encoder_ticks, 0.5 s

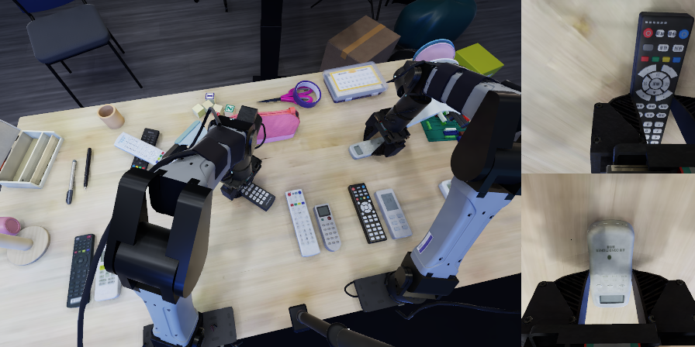R joints -16 125 94 -63 -6 67, 384 -336 17, -3 12 -99, -99 -13 1, 48. L joints -28 116 81 -55 0 -72, 329 76 17, 0 0 -100, 71 -70 0, 46. Camera 71 74 661, 40 -8 -91, -19 -98 0
1861,3468,3116,1330,1977,2805,48,1735,3366,2972,1419,2054,1223,46

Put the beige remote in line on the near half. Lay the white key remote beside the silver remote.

1924,3294,3039,1289,1985,2549,5,1741,3308,3018,1324,2056,1233,0
